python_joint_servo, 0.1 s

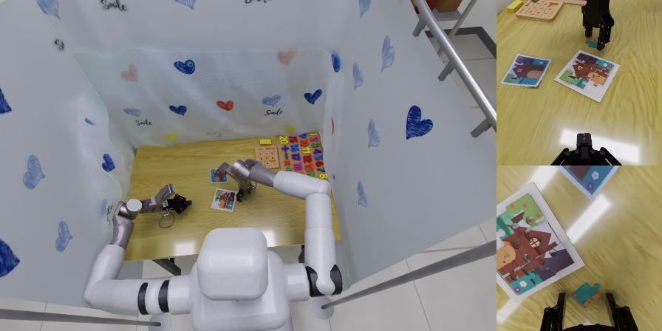R joints 83 12 -108 -66 117 66 -25, 462 -41 19, 1 1 -100, 67 -74 0, 51. L joints -18 57 32 -83 -29 2 -61, 433 215 64, 22 -81 -54, -97 -26 -1, 0. Camera -107 -37 1302, 50 -3 -87, -9 -100 -2
right.servo_j([1.449, 0.211, -1.888, -1.147, 2.036, 1.144, -0.429])
right.gripper.move(0.051)
left.servo_j([-0.318, 0.997, 0.555, -1.452, -0.510, 0.034, -1.070])
left.gripper.move(0.000)

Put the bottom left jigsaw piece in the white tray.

right.servo_j([1.445, 0.211, -1.892, -1.146, 2.031, 1.140, -0.426])
